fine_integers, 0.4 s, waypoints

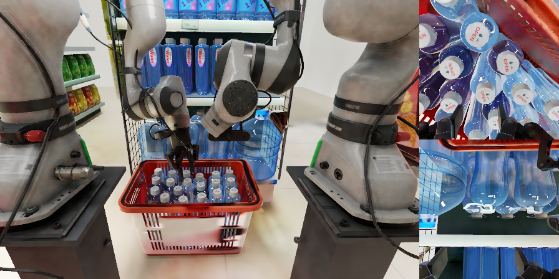R 316 -74 524, 93 -1 -36, 1 100 0, 89. L 286 65 298, -17 -14 -97, 65 -76 -1, 50. Camera -424 -3 735, 92 -2 -39, -2 -100 1
31618,-7416,52433,58,19345,-47,8920,28625,6499,29836,28594,10634,-3266,5006

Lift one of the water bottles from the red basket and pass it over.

31852,-7098,51690,-20,19204,-45,8920,29243,6349,27150,28694,10508,-3049,4984
